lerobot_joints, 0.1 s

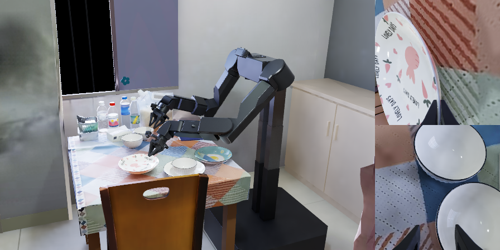R joints -23 21 9 -90 -21 23 64, 530 -221 100, 65 23 -73, 50 -85 17, 33. L joints 49 -4 -63 57 -4 1 -69, 614 58 52, 70 29 -65, -52 -43 -74, 3. Camera 974 1634 796, -31 -89 -34, -94 33 0
{"right_j1.pos": -22.5, "right_j2.pos": 21.1, "right_j3.pos": 8.9, "right_j4.pos": -90.0, "right_j5.pos": -21.4, "right_j6.pos": 23.0, "right_j7.pos": 64.2, "right_grip.pos": 33, "left_j1.pos": 48.7, "left_j2.pos": -4.4, "left_j3.pos": -63.3, "left_j4.pos": 56.9, "left_j5.pos": -3.9, "left_j6.pos": 1.3, "left_j7.pos": -68.7, "left_grip.pos": 3}

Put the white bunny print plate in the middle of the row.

{"right_j1.pos": -22.5, "right_j2.pos": 21.1, "right_j3.pos": 8.9, "right_j4.pos": -90.0, "right_j5.pos": -21.4, "right_j6.pos": 23.0, "right_j7.pos": 64.2, "right_grip.pos": 33, "left_j1.pos": 48.3, "left_j2.pos": -4.9, "left_j3.pos": -63.7, "left_j4.pos": 62.8, "left_j5.pos": -4.7, "left_j6.pos": 1.8, "left_j7.pos": -72.3, "left_grip.pos": 0}
